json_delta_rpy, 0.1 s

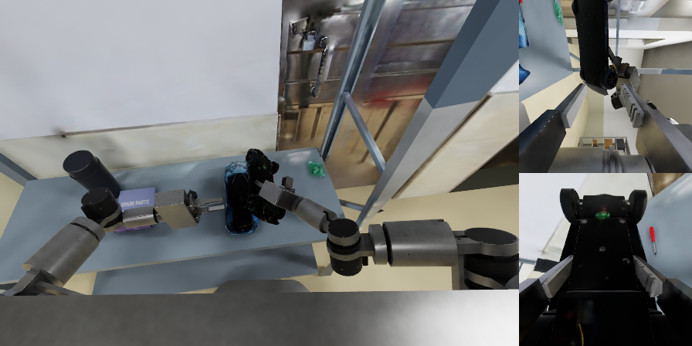R 457 -19 189, 68 51 -53, 3 -74 -68, 61. L 393 116 206, 15 -99 2, 1 2 100, 38. Base. Camera 83 1 826, 55 0 -83, -1 -100 -1

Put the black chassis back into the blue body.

{"right": {"position": {"x": 4.2, "y": 6.4, "z": 8.3}, "rotation": {"roll": 7.7, "pitch": 0.0, "yaw": -0.5}, "grip": 0.25}, "left": {"grip": 0.47}}
